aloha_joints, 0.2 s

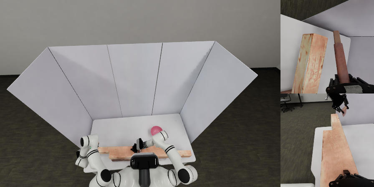R joints 99 110 128 -70 -76 48 -163, 281 93 157, 1 72 -70, 100 -2 0, 0. L joints -69 -68 -106 98 48 -72 54, 350 440 209, 67 -3 -74, 73 21 65, 30. Camera -77 34 1421, 66 -4 -75, -5 -100 1
[-1.211, -1.188, -1.850, 1.711, 0.835, -1.251, 0.937, 0.47, 1.725, 1.915, 2.239, -1.224, -1.333, 0.833, -2.850, 0.00]

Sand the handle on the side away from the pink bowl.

[-1.134, -1.169, -1.915, 1.662, 0.830, -1.269, 0.824, 0.00, 1.729, 1.917, 2.236, -1.229, -1.331, 0.824, -2.848, 0.00]
